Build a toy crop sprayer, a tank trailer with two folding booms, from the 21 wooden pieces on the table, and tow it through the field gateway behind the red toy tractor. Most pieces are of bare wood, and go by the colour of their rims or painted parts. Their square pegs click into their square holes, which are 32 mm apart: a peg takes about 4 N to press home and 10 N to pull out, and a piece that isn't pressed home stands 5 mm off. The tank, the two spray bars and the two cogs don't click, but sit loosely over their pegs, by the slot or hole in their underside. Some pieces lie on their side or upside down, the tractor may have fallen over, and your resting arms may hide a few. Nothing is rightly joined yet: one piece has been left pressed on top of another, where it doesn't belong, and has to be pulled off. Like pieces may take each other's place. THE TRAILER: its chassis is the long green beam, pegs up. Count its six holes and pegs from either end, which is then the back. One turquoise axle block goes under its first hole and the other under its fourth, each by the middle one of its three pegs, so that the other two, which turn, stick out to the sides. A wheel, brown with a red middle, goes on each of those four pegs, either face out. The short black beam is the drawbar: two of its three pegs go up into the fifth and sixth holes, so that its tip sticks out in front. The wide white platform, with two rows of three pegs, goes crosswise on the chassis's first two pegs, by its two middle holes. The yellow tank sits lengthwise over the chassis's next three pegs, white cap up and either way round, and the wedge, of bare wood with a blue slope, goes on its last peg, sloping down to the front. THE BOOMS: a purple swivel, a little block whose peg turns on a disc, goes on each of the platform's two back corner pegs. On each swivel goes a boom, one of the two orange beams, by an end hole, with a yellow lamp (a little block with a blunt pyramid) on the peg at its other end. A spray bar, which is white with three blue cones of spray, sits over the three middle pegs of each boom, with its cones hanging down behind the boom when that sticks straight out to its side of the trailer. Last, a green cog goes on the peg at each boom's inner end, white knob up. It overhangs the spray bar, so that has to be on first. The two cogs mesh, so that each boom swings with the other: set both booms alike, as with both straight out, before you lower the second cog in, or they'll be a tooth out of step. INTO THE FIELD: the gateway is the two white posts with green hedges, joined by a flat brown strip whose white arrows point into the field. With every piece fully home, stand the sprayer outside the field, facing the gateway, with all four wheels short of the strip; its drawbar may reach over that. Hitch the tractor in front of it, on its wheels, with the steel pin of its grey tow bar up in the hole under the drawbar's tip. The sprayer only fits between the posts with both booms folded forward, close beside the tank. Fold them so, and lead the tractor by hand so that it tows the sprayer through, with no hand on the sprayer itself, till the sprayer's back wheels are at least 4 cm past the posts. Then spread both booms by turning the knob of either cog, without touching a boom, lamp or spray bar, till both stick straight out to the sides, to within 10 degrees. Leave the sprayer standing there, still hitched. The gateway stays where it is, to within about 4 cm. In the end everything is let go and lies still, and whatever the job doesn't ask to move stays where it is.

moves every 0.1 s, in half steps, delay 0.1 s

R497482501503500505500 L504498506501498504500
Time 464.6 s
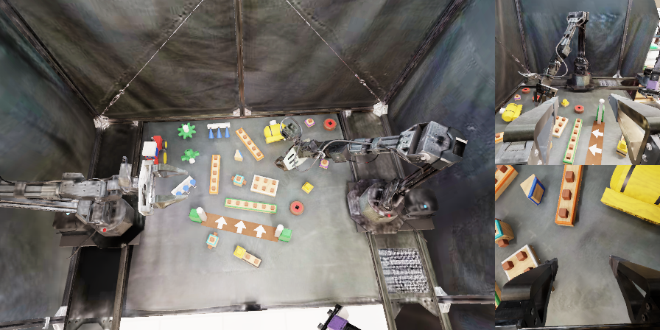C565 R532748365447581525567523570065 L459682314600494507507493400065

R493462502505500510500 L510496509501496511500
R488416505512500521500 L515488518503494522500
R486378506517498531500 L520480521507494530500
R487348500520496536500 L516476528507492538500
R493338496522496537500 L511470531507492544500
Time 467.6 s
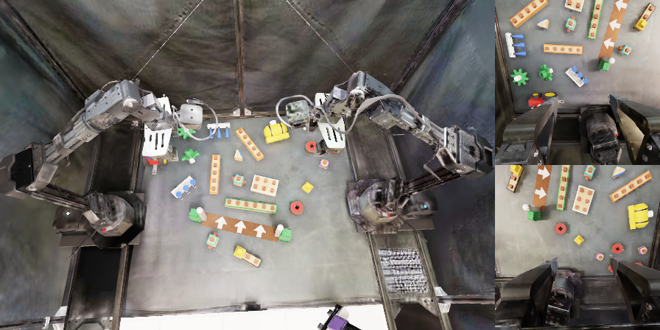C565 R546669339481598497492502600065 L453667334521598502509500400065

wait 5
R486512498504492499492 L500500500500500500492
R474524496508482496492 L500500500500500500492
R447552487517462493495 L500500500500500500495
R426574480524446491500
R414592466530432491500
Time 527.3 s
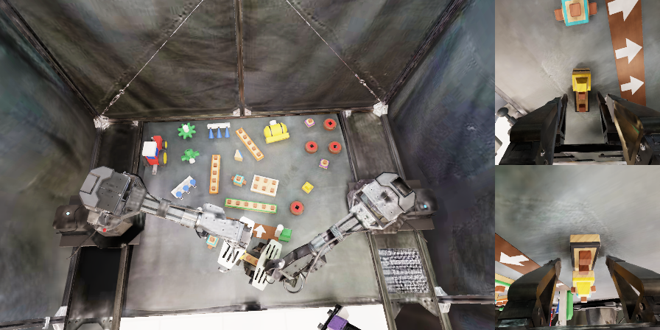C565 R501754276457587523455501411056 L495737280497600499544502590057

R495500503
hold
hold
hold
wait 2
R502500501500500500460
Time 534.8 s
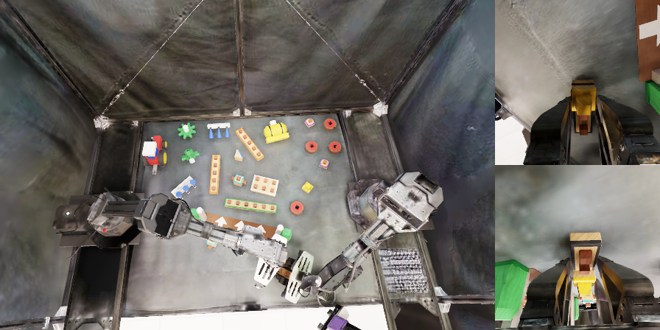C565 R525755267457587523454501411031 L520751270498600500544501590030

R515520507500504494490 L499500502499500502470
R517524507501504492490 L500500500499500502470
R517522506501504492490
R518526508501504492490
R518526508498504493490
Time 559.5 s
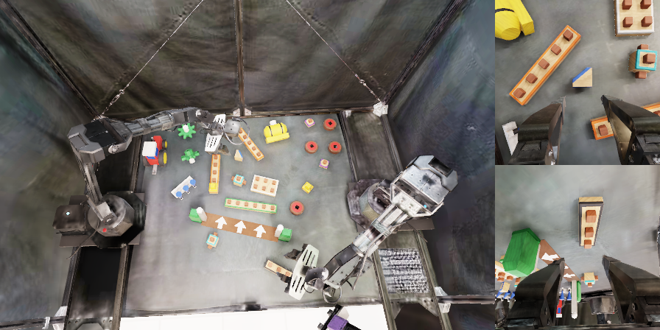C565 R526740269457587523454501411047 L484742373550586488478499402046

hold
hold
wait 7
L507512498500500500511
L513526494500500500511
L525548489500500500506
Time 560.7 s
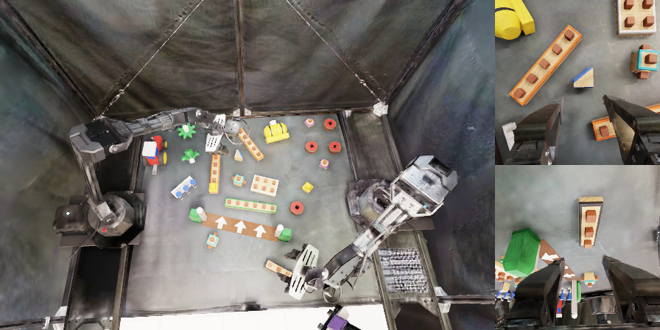C565 R526740269457587523454501411047 L485744374550586489479499402054

L534562486
L534556479
L531542483
L521520488
L514506490
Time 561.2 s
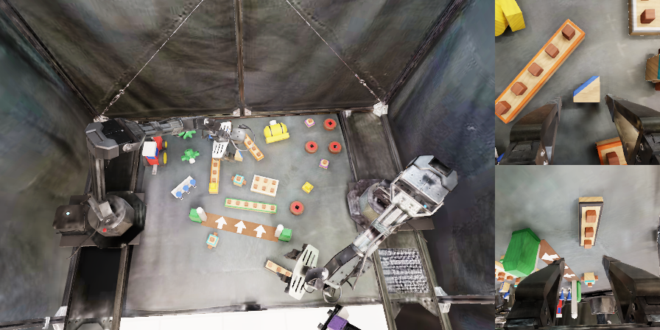C565 R526740269457587523454501411047 L489754373550586489480499402057

L509498492
L509496492
L509496492
L508498490
L507498492
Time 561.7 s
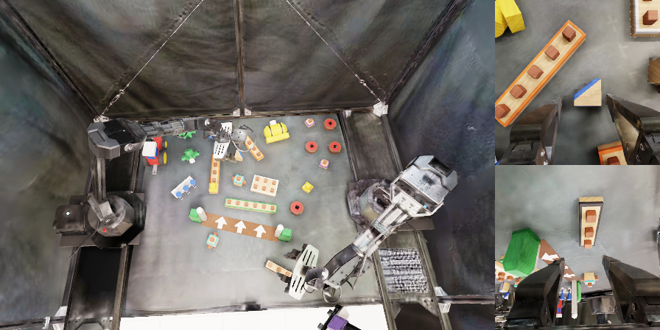C565 R526740269457587523454501411047 L490755372550586489480499402057

L504498493
hold
hold
hold
L500500500500500500460
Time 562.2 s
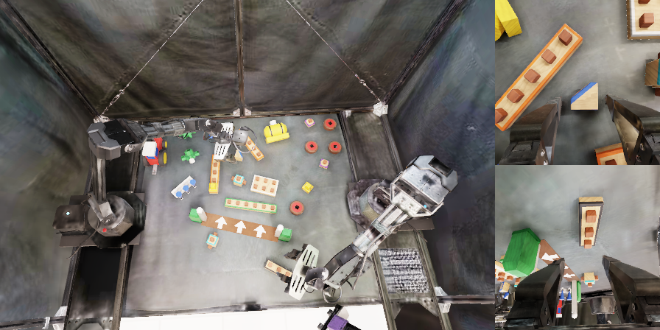C565 R526740269457587523454501411047 L491755372550586488479499402057

L500500500500500500460
L500500500500500500460
L500502500500500500470
L500500500500500500470
L500500500500500500470
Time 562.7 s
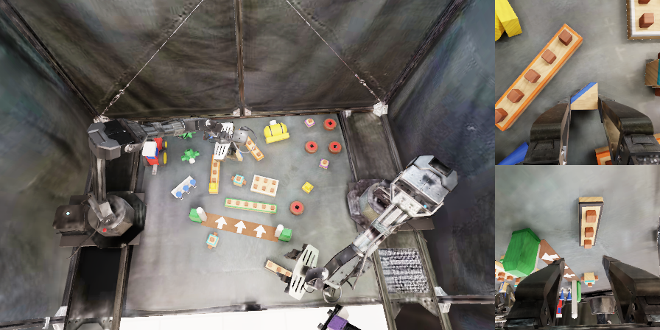C565 R526740269457587523454501411047 L491755372550586488479499402031

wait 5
R494490506496508505510 L500486500
R486478512490516511510 L499472502
R472452529480532523506 L508448490499498497490
R463434543473544531500 L518426478501498492490
R458418558467554538500 L534402448499498485490
R458410566462558540500 L542396423494496479490
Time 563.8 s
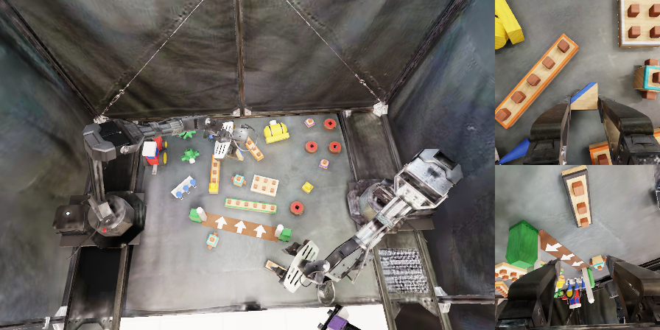C565 R522731274450584522437482425056 L492748369552585488480498402031

R461406574459558543500 L542394402490496478490
R463402574458558545500 L536400396487494477490
R469402576458556545500 L526404395485494476490
R475402578455554547500 L520404393484494478490
R482404580454554546500 L512402390482496477490
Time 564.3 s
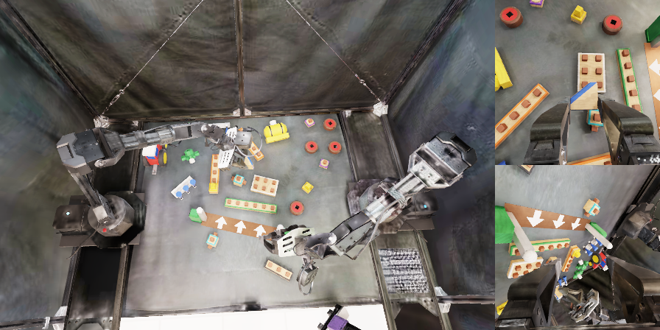C565 R515711290434571523425440472056 L501726349565574483482493402031

R488404582453552548500 L506406391480496479490
R494410576456546545500 L498408390477496480490
R499418573459542543500 L492410388477496480490
R501438555469532532500 L485416396476498482490
R502456539477522524500 L481426403478500484490
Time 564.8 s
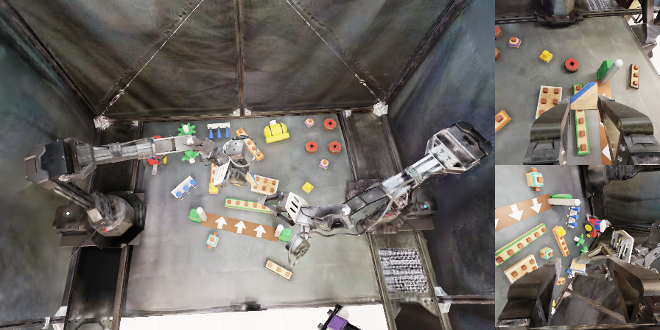C565 R513691306422555529449417523056 L503705325577559474482481403031

R500480519489510513500 L480448431483498488490
R499494510496504505500 L483466450486498491490
R497502503 L489486475492498498490
R497504503 L493500489
R497504501 L496506499
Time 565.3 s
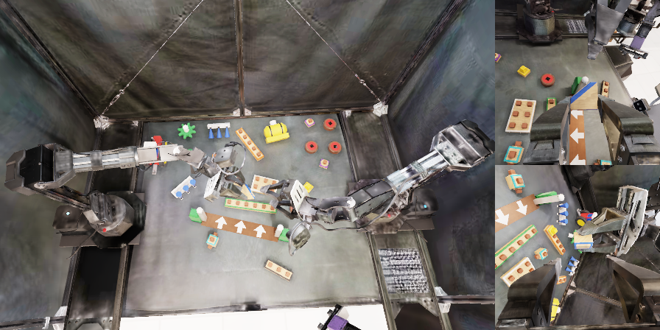C565 R514687310420551530458415532056 L500695312581549469480473406031

R498506499 L496506501
L496506499
R497506501 L496506501
L497504501
L498504499
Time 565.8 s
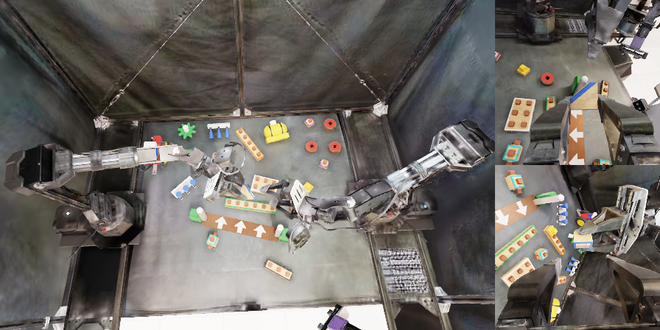C565 R514687310420551530458415532056 L500695312581550469481472406031

L498504499
hold
hold
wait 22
R493504502
R484510505
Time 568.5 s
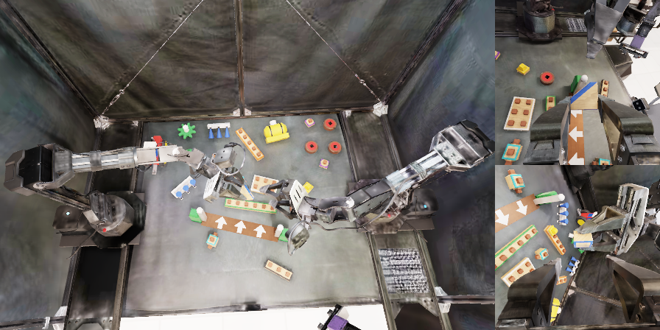C565 R513688310420551530458415532056 L500696312581550469481472406031

R465522512
R451528520499502502500
R445526522
R445520522
R455512517
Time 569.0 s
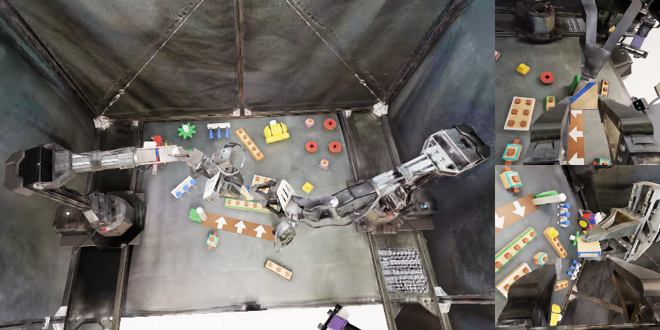C565 R506694313420552531457415532056 L500696312581550469481472406031

R465506512
R478498503
R487492500
R494488500
R495488503
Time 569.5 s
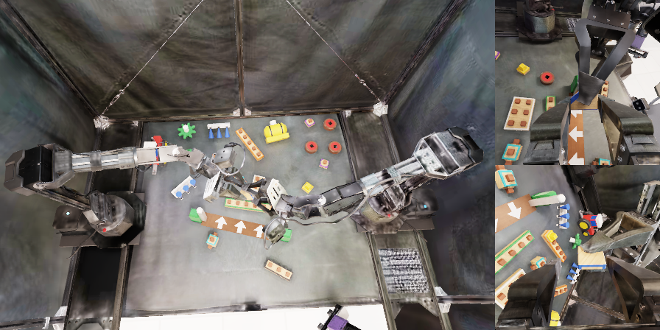C565 R501697314420552531457415532056 L500696312581550469481472406031

R493488502
R495488503
R496492501
R497496501
hold
hold
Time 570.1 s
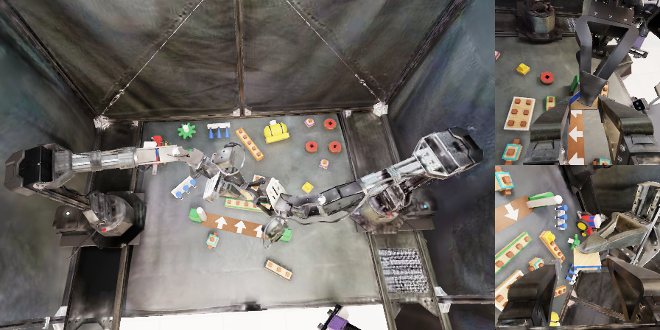C565 R500696315420551531458415533056 L500696312581550469481472406031

hold
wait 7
R500500500500500500460
R500500500500500500460
R500500500500500500460
R502502501498500499470
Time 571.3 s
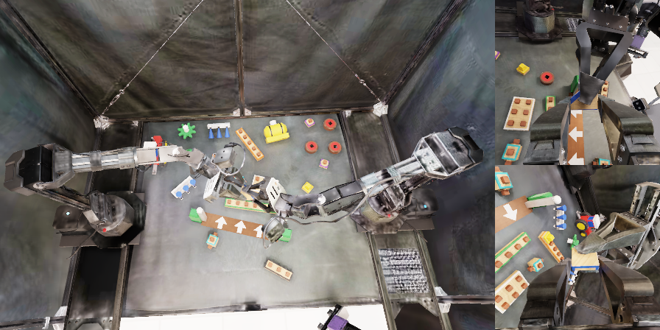C565 R500695315419551531459415532031 L500696312581550469481472406031

R502502501500500500470
R500500500500500500470
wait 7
L501500503500500500518
L501500503500500500518
L501500503500500500515
hold
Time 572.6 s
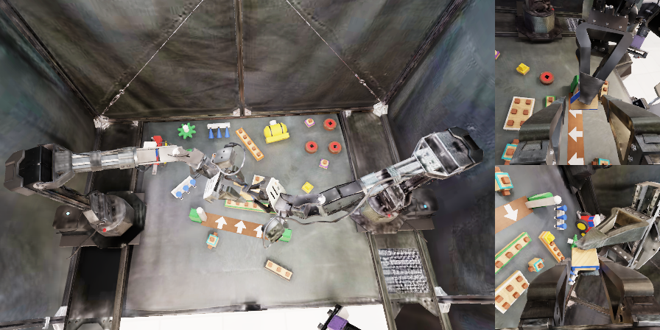C565 R500696315420551531459415533031 L500696312581550469481472406046

hold
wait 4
L490492505
L479484512
L457470522
L441458527
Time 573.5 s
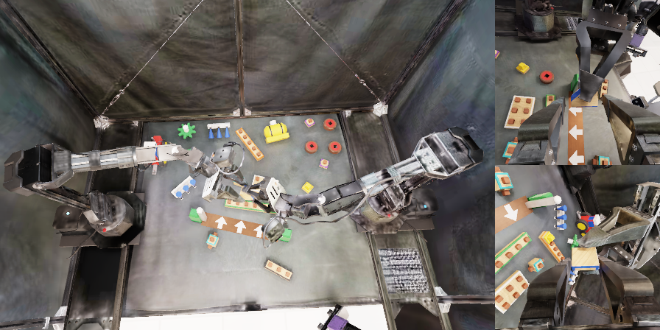C565 R500696315420551531459415533031 L498695313580550468480472406047

L414496525497498522500
L393536518495500547500
R501512511495508496490 L384568521499494567500
R501524521490516492490 L383580531504490573500
R505552542478534482490 L383572544510482573500
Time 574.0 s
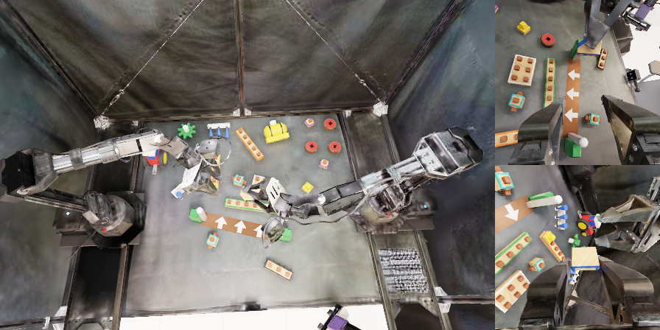C565 R501697315421552531458416535031 L479699317564570468492465407047

R508570559470550476490 L383560557513474571500
R519588563462562469490 L382542567520466568500
R530598558457568465490 L382530573523462566500
R539602542456568461490 L390516574525460559500
R545600529454568460490 L399506572528460551500
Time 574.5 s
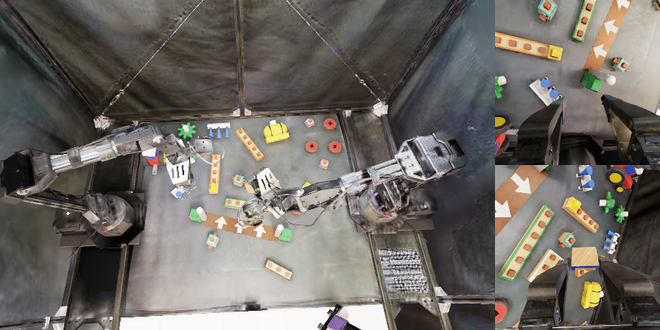C565 R506715326451576543463438569031 L454711329523596486530479407047

R549594510455566458490 L425498558524470537500
R552590494453564457490 L446494543517478525500
R552578477452562455490 L470494526511488512500
R549570465450560454490 L486494517507492504500
R541552457450552459490 L495494509
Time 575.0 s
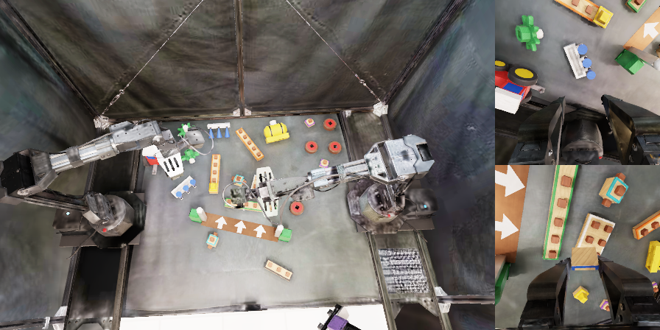C565 R518735326500597525490475596030 L441712337501600499548499412047

R534540454454546462490 L498494506
R520530464466532474490 L499496504
R510526476480518485490 L498496506
R502524488489508496490 L499496504
R500522494496504501490
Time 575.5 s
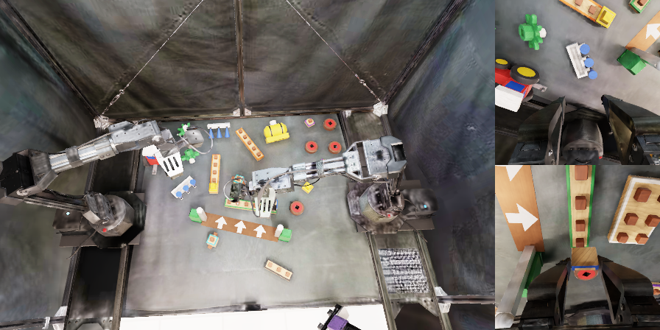C565 R524743319525597498513499599030 L441711338501600501549500413047

R501514498
R504508499
R504502499
R504502499
R505502497
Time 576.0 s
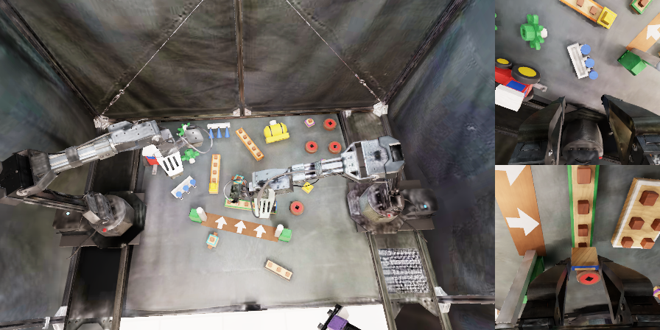C565 R524745318524597497514500599030 L441711338501600501550500413047

hold
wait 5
R502502501499500497490
R506508502
R506512502
R504514501
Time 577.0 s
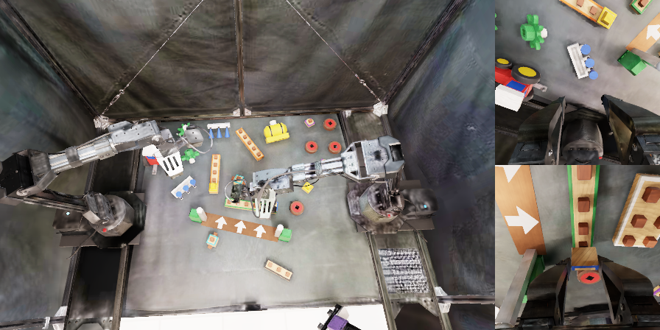C565 R525746318526597496515501599030 L441711338501600501550500413047

R504514501
R503512499
R503508499
R500506500
R503508499
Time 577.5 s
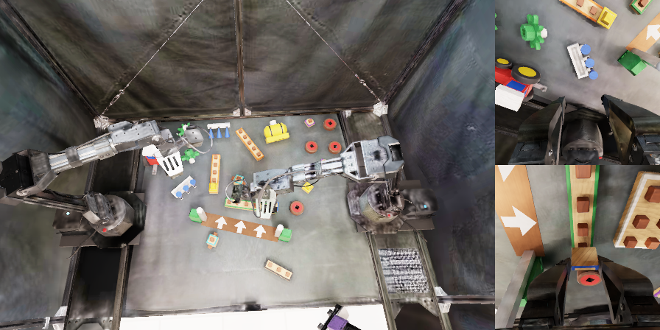C565 R526747318526597496515501599030 L441711338501600501550500413047

R501506498
R501506498
R500506500
R498504499499498497490
hold
R498504499
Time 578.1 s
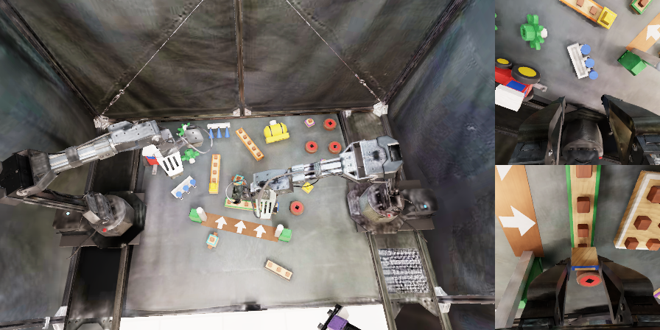C565 R526748318527596495514501599030 L441711338501600501550500413047

R497504501
R496504499
R497506495
R497508497
R496510499
R497510501
R497510501
R498510499
R499510497
R498508499
R498510499
R498510499
R498508499
R498508499
R498510499
R497510501
R498510499
R498510499
R498506499
R498502499499500496490
R497504501
R499506502
